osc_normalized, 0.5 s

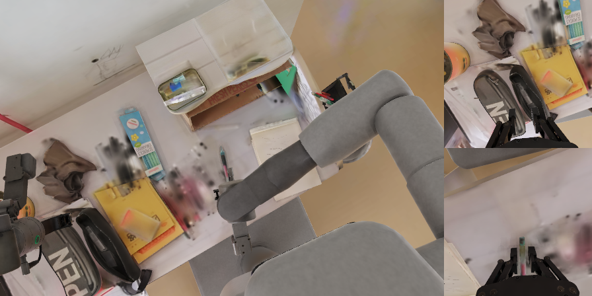R 249 23 16, 17 -3 -98, 16 99 0, 16. L 305 380 232, 17 -3 -99, -16 -99 0, 23. Camera 173 77 1058, 18 -7 -98, -37 -93 0

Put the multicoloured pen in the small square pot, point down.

[-0.010, 0.002, -0.016, -0.001, 0.004, 0.000, 0.63, 0.000, 0.000, 0.000, 0.000, 0.000, 0.000, 0.33]
